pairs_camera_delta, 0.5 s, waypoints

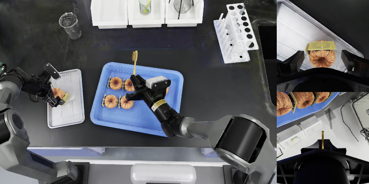R -8 -47 789, -54 -69 48, -79 22 -57, 4. L -340 10 889, 19 23 95, -71 -64 30, 81. Camera 856, -7 -36 -93

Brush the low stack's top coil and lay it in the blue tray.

R: position x=-16 y=+2 z=-3 rotation rx=-0.1 ry=-0.3 rz=-0.4 grip=-4 | L: position x=+3 y=-6 z=+3 rotation rx=+1.2 ry=+0.4 rz=-0.9 grip=+1
